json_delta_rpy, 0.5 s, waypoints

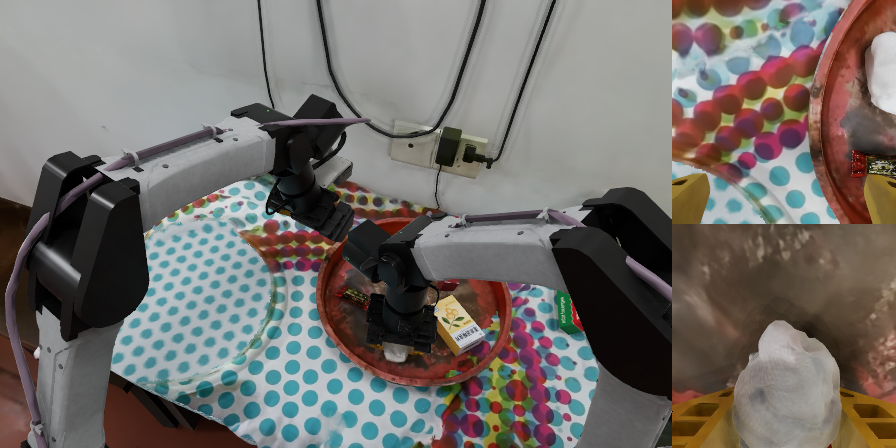R 224 -100 23, -2 -2 -100, -19 -98 2, 40. L 400 35 123, 28 -16 -95, -53 -85 -1, 80. Camera -97 -6 674, 66 1 -75, 1 -100 0

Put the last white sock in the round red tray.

{"right": {"position": {"x": 5.2, "y": -2.0, "z": 0.9}, "rotation": {"roll": 0.5, "pitch": -0.4, "yaw": -0.6}, "grip": 0.37}, "left": {"position": {"x": 0.1, "y": -0.1, "z": -0.1}, "rotation": {"roll": 0.0, "pitch": 0.1, "yaw": 0.1}}}
